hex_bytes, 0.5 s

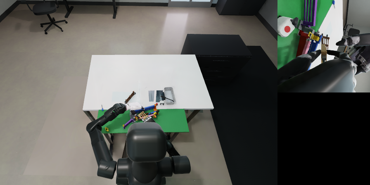R 36 1093 460, -58 46 67, -41 -88 24, 11, tips 3 95 165, 2 128 183, -10 96 122, -27 101 119, -48 106 117. L 26 1064 502, 42 87 -25, 79 -22 57, 60, tips -5 88 166, -4 163 173, 7 110 114, 24 113 115, 42 111 114. Camera 1249, 1 83 56, 100 -1 0

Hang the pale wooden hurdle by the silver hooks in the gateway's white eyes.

7F07F87FB7C28FC948FFF8008008008008008008008008008008008008008008008357797FA6756D2771BAB80A89D7E180B7447F2800800800800800800800800800
